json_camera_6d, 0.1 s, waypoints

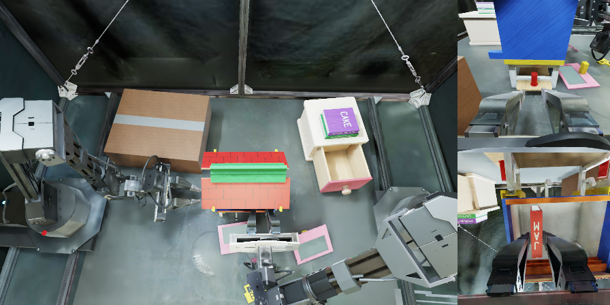R 76 123 674, -1 -77 63, -100 1 0, 15. L -89 119 770, 96 12 25, 0 90 -44, 22. Camera 792, -1 -42 -91
{"right": {"position": [0.076, 0.123, 0.674], "rotation": [0.009, 0.633, 0.774, -1.000, 0.010, 0.003], "gripper": 0.015}, "left": {"position": [-0.089, 0.119, 0.770], "rotation": [0.280, -0.419, -0.864, 0.001, 0.900, -0.436], "gripper": 0.022}}

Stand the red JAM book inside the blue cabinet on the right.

{"right": {"position": [0.076, 0.115, 0.678], "rotation": [0.004, 0.630, 0.776, -1.000, 0.010, -0.004], "gripper": 0.000}, "left": {"position": [-0.089, 0.119, 0.770], "rotation": [0.283, -0.421, -0.862, 0.008, 0.900, -0.437], "gripper": 0.023}}
